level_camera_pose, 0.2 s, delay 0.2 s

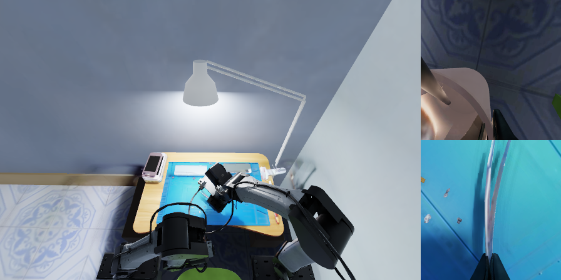R 11 752 303, -29 94 15, 61 6 79, 3. L -67 961 175, 27 89 37, 22 32 -92, 7. Camera 795, -1 76 65, 100 1 0
R503688326471594515561506579003 L483740294527589537522532408007

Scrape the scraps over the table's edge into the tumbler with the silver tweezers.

R501693324471594515561506579000 L484739294528588539524533409003
